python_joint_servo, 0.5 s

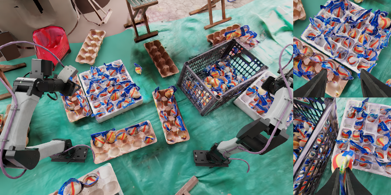R joints -40 89 91 -52 -3 -4, 322 -660 285, 53 -37 -77, -58 -82 0, 8. L joints -2 69 79 -66 16 23, 284 341 292, 52 -30 -80, -50 -87 0, 46. Camera -132 -14 966, 47 -1 -88, 3 -100 2
right.servo_j([-0.704, 1.554, 1.589, -0.909, -0.060, -0.068])
right.gripper.move(0.008)
left.servo_j([-0.041, 1.200, 1.379, -1.160, 0.284, 0.395])
left.gripper.move(0.046)

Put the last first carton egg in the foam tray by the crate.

right.servo_j([-0.797, 1.786, 1.767, -0.799, -0.071, -0.068])
right.gripper.move(0.003)
left.gripper.move(0.047)
